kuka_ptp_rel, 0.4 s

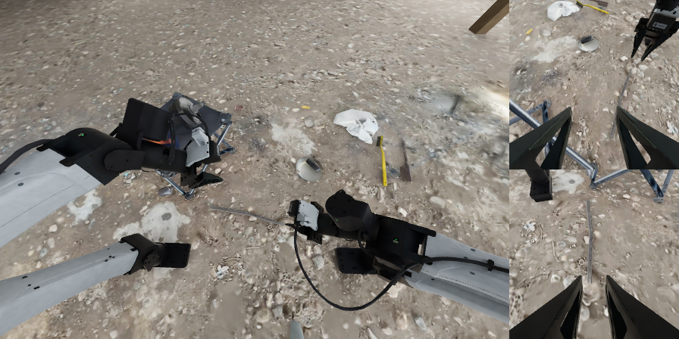R joints 57 55 18 -7 -14 -13, 112 -89 82, 17 72 -67, 97 -24 -1, 34. L joints -24 72 57 -45 35 45, 232 133 194, 15 -69 -71, -98 -21 -1, 63. Camera 51 13 568, 43 3 -90, 2 -100 -2

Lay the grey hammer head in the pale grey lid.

R: GRIP(33.7)
L: PTP_REL {A1 25.84, A2 -4.56, A3 11.57, A4 -33.25, A5 -5.04, A6 23.85}
L: GRIP(61.5)
